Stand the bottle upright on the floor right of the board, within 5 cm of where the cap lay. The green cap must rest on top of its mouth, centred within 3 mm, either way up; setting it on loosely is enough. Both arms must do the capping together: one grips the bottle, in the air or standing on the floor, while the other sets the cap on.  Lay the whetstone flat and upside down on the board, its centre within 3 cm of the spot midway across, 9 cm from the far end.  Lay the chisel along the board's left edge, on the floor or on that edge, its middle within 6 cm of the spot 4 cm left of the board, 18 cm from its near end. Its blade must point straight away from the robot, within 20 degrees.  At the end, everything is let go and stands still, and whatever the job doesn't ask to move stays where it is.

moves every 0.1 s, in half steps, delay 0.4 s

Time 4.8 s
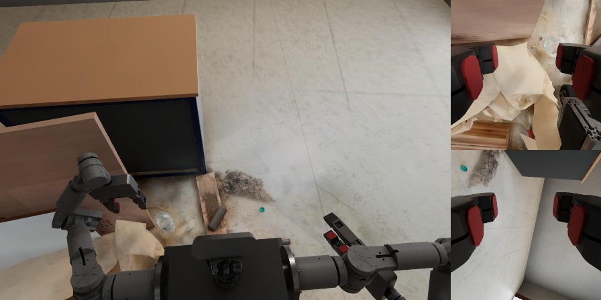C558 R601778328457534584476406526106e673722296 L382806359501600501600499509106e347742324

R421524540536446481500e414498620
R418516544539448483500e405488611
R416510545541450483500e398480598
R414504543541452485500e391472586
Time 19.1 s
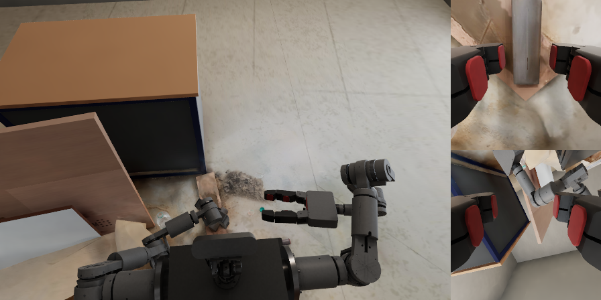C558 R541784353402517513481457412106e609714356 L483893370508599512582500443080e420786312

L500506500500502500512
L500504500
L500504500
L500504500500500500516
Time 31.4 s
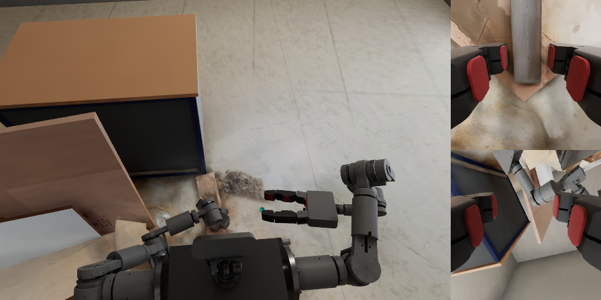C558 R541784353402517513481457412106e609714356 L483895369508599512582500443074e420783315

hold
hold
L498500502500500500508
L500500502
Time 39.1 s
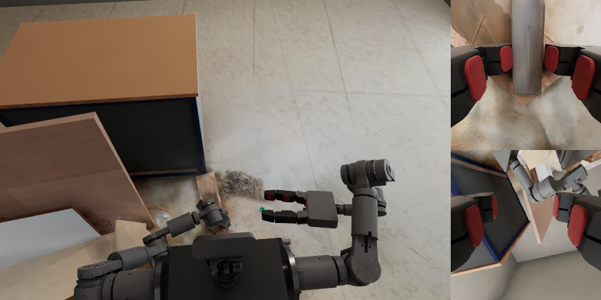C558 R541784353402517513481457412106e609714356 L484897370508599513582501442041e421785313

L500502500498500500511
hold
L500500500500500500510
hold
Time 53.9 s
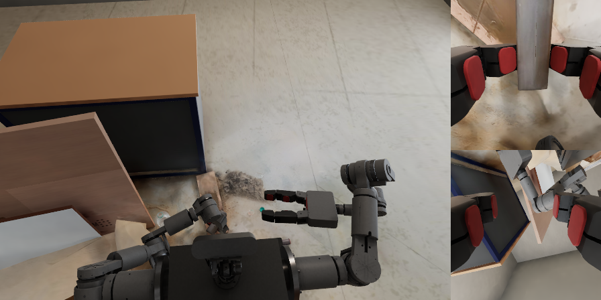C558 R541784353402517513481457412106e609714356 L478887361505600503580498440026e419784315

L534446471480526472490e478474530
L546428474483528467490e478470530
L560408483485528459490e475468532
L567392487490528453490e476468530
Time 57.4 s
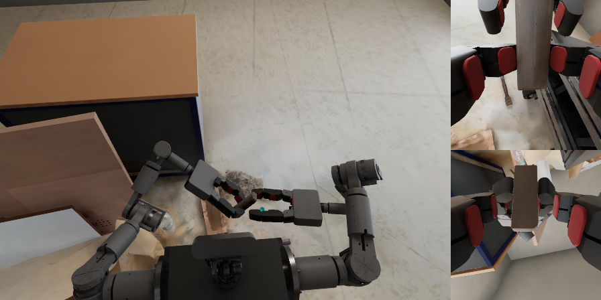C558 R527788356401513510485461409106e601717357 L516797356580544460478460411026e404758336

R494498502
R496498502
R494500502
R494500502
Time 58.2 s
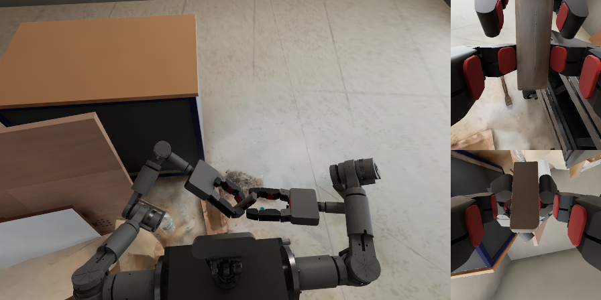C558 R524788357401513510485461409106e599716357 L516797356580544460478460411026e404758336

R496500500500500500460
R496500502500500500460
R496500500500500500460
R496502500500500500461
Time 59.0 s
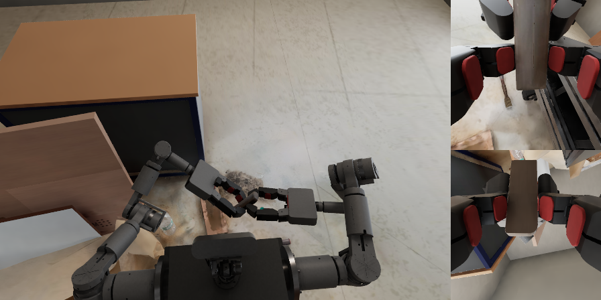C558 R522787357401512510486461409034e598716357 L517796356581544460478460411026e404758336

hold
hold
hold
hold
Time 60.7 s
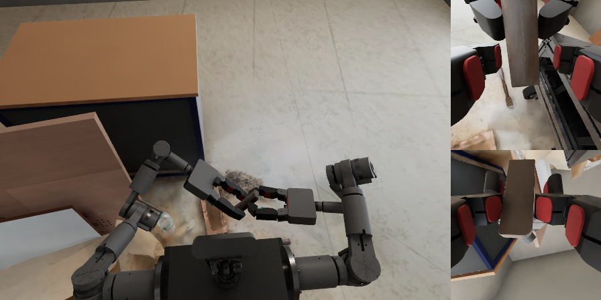C558 R522788357401513511485460410024e596716357 L515796356581544460477462411102e401757337

L496500502e481486509
L496498504
L498500504
L498500502
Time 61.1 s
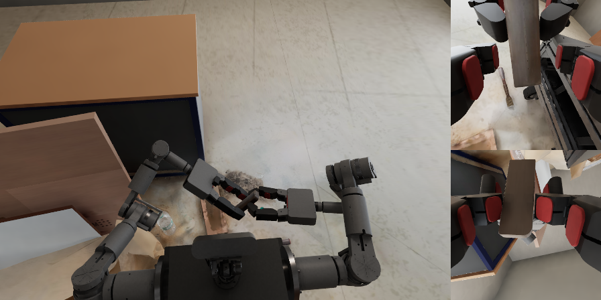C558 R522789357401513510485459410024e596716357 L515795357581544461477462410106e400756337

hold
hold
hold
hold
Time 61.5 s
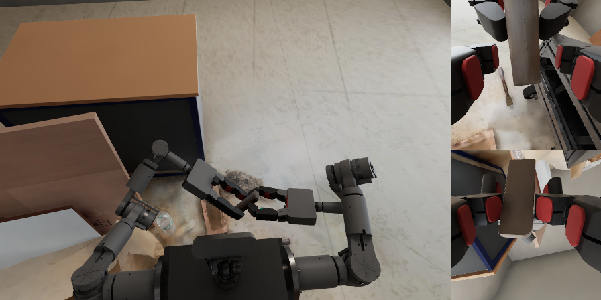C558 R522789357401513510485460410024e596716357 L514795357581544461477462411106e398755338

L494502502498498502500e496500500
L479500506496494504500e478506496
L459500511493490507500e454514492
L439502505491486511500e435520487
L428504492487484513500e421526480
L420510474485484517500e412524473
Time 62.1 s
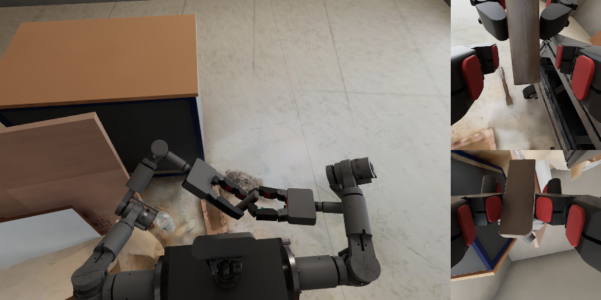C558 R522789357401513510485460410024e596716357 L513795357581544461479461411106e396756338

L417512453482486519500e408520467
L419516435480488519500e411516463
L430518428480490519500e421512462
L440514425485494517500e434506467
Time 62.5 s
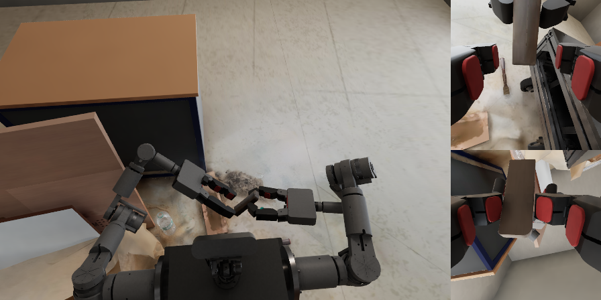C558 R522789357401513510485460410024e596716357 L500795357581548466492453412106e383759335

L453514436487496513500e448504472
L471510460491496507500e467502481
L489502485e487502491
hold
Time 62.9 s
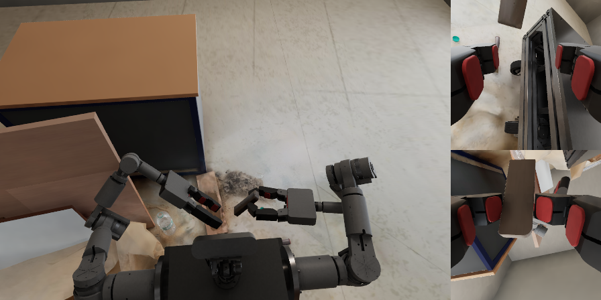C558 R522789357401513510485460410024e596716357 L485798344577554466506442419106e366762328

hold
hold
hold
L498502498496498502500e496500498
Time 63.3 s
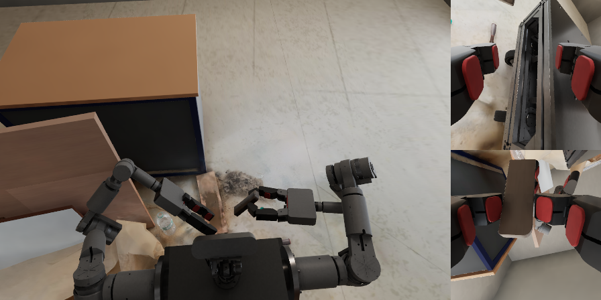C558 R522789357401513510485460410024e596716357 L479799337575556465510438422106e359763324

L493502491484490501500e481502486
L485504485466478501500e460504471
L477506482450468502500e443502457
L471504484435460505500e430496444
L465504491423450506500e421488433
L457504505413442507500e416478421
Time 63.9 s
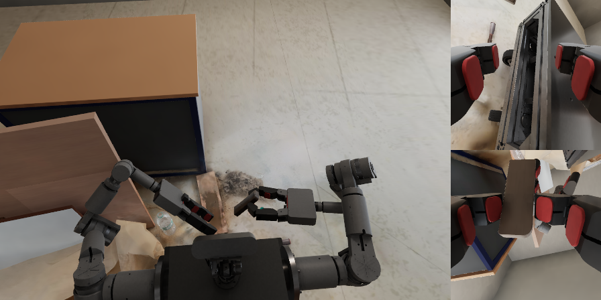C558 R522789357401513510485460410024e596716357 L478800336577553464514432429106e356763322

L446512524407436509500e416464417
L435520541403430510500e420450415
L419534558401426510500e428438418
L404552569403426510500e442428427
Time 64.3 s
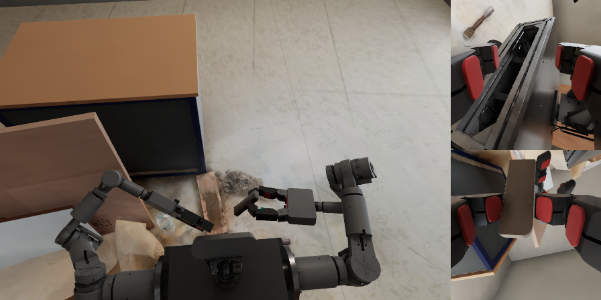C558 R522789357401513510485460410024e596716357 L472801333586539468533408478106e342761310

L390564573407426511500e453420438
L376574572415428511500e464416449
L369578564425432512500e473418458
L371576552435438511500e483424467
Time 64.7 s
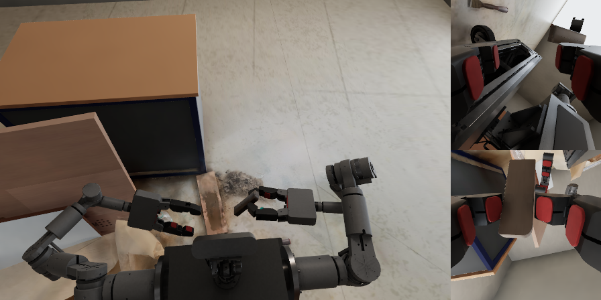C558 R522789357401513510485460410024e596716357 L457806343595530492528424559106e327750293

L385566537449446510500e490436477
L410548523465460507500e495452486
L447528512480478504500e498474496
L480510504492492501500e500492500
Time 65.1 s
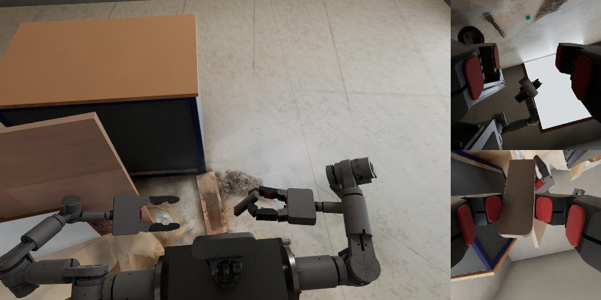C558 R522789357401513510485460410024e596716357 L431821357589541520490474596106e319734283

L496504500
hold
hold
hold
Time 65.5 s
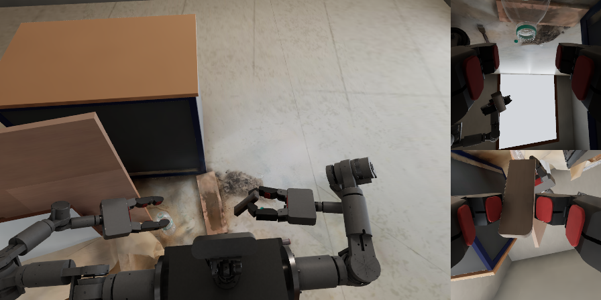C558 R522789357401513510485460410024e596716357 L416830361581551531467495594106e318725280

hold
R498504502e500504500
R489516511496502500490e496506502
R478534522492504497490e492512501
R469550536488506497490e488516501
R458562551484510497490e484522503
R447572566482516497490e480524502
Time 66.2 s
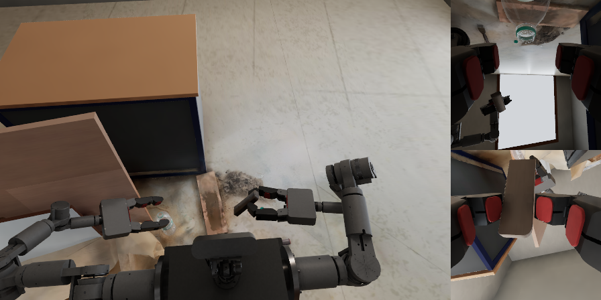C558 R521789357401513511485460410024e596716357 L415830361581551531467495594106e318725280

R439578581478520498490e478528502
R432580595472526502490e476532500
R429578609466532503490e472534500
R428574621461536507490e470534498
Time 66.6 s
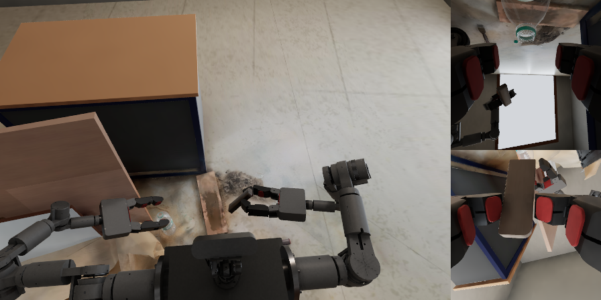C558 R514800366403517515478452415024e593720357 L415830361581551531467495594106e318725280

R429572631457542513490e470540498
R437570633450548518490e470542496
R447570632444554524490e470540494
R460574627438556527490e471540492
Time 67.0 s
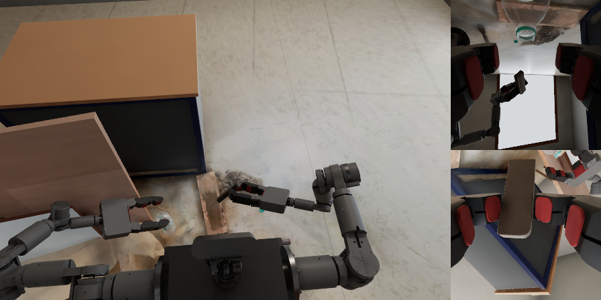C558 R500817387407521531464434434023e588727357 L415830361581551531467495594106e318725280

R473582610433558533490e473540490
R482586597429562538490e473542490
R490592575426562542490e475540488
R496600550426562544490e475538486
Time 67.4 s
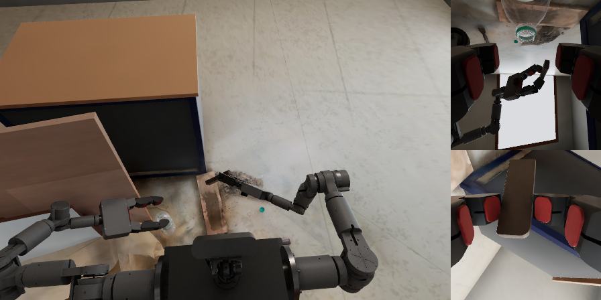C558 R487831415419524554459411479023e582736356 L415830361581551531467495594106e318725280

R498606524426562546490e477538486
R492606497426560548490e479536486
R488604477428558548490e481532486
R485594463432552543490e483528487
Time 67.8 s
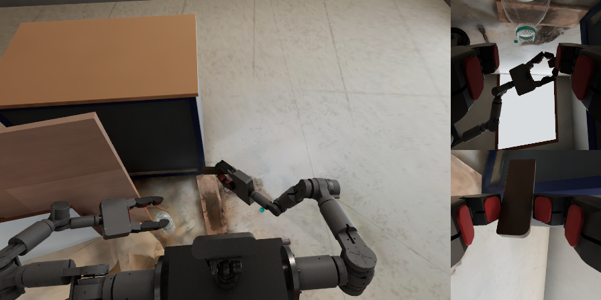C558 R484850434440537570491409540023e576744354 L415830361581551531467495594106e318725280

R480584450439548541490e487524489
R472568448445544538490e487524487
R472556448453536530490e489520489
R472542454462530525490e491516491
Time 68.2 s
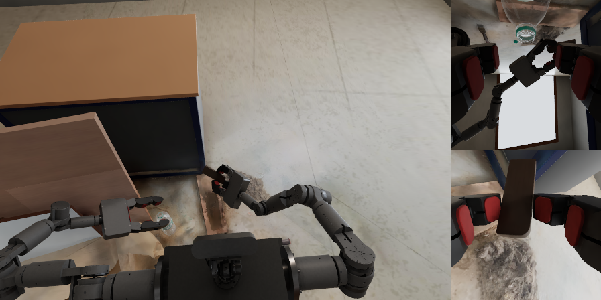C558 R482871433454557569543447573022e572751351 L415830361581551531467495594106e318725280

R479528466472522518490e494512494
R488516479483512511490e498506496
R495506492494504506490e500502500
hold
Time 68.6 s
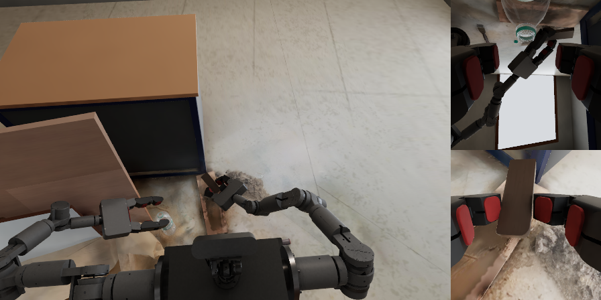C558 R477884423458570558573488567022e570755349 L415830361581551531467495594106e318725280

hold
hold
hold
hold
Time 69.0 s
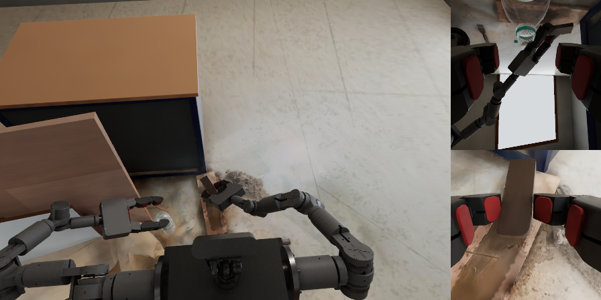C558 R474887419457573554579501562022e569756348 L415830361581551531467495594106e318725280

R488498505e496508496
R463498513502498504490e489528483
R456510519e484550471
R476532520e483560461
R509552513498502498490e485556461
R522548500498502496490e490538471
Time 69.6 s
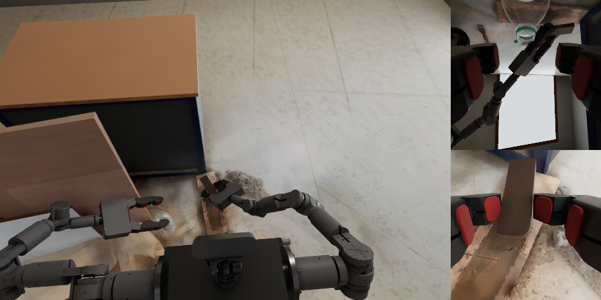C558 R472886420457572554579501562022e569758347 L415830361581551531467495594106e318725280

R512524497e495516488
R500504498
R496500498
hold
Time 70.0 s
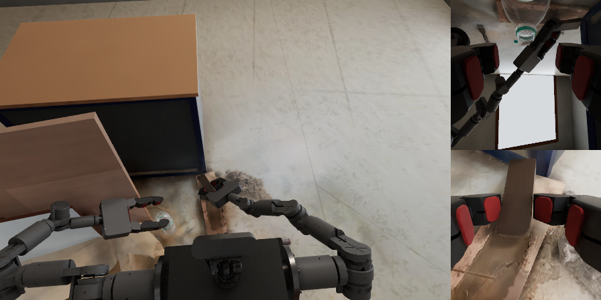C558 R470893425457572555579501562022e566768341 L415830361581551531467495594106e318725280

hold
hold
R500500500500500500540
R500500500500500500540
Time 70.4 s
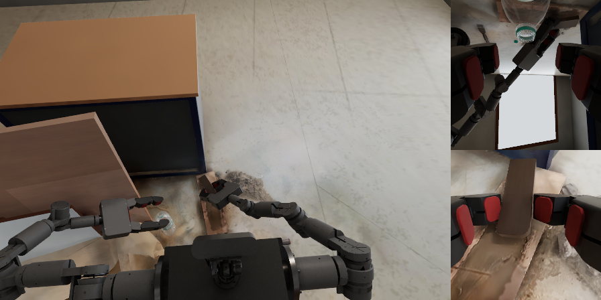C558 R471895424457572554579500562022e565769339 L415830361581551531467495594106e318725280

R500500500500500500540
R500500500500500500540
R500500500500500500540
R500500500500500500526
R500500500500500500520
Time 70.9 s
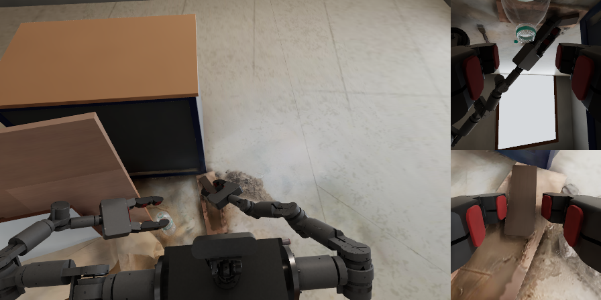C558 R471894424457572554579501562056e565769339 L415830361581551531467495594106e318725280

R500500500500500500510
hold
hold
hold
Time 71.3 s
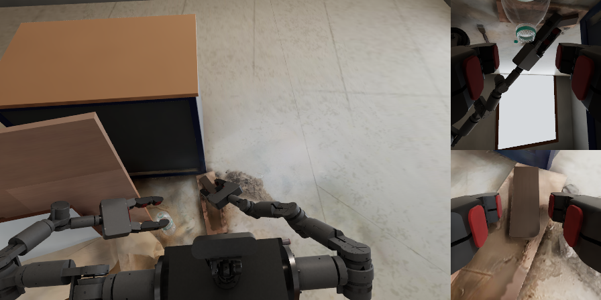C558 R470894424457572554579501561103e565769339 L415830361581551531467495594106e318725280

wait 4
R498494500500494498500e502492506
R490478499504482494500e514478523
R490462497507466489500e531458541
R503452486510452481500e546434556
R534448479510444475500e559412565
R571452464508440471500e569394564
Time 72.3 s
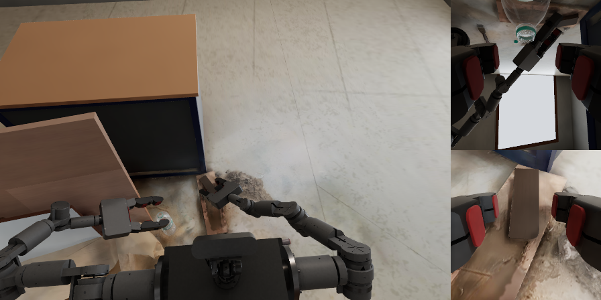C558 R470893424456572554577499564106e566767341 L415830361581551531467495594106e318725280

R605456446505440468500e576382552
R641458437503442466500e581372541
R658456428499450468500e578372524
R657454424494460471500e571380510
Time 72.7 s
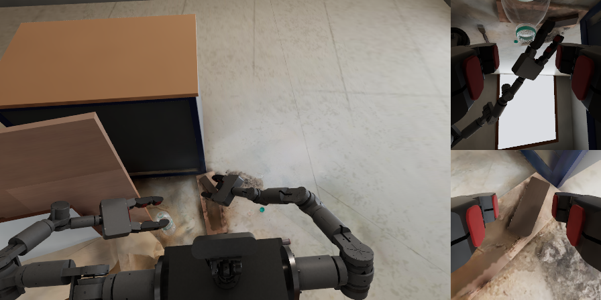C558 R472883419449576540547485587106e576753351 L415830361581551531467495594106e318725280

R634454428494468479500e560398499
R605464440495476486500e547422494
R563476463495490492500e529454494
R523488486e512482497
